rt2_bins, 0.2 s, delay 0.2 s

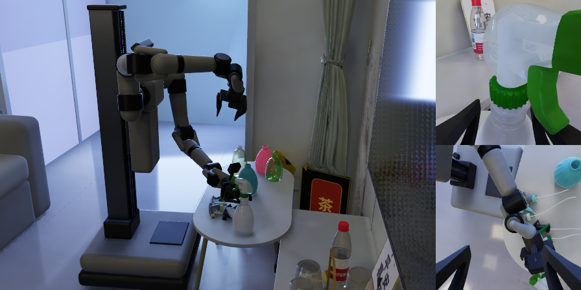R 357 -151 411, -32 31 -90, 94 19 -27, 68. L 438 -300 132, 56 -82 -10, -83 -56 3, 49. Camera 501 -1749 876, -10 93 -34, 99 11 0

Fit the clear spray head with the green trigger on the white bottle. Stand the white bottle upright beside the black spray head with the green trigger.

0 128 128 128 128 128 128 58 122 138 131 127 128 128 81
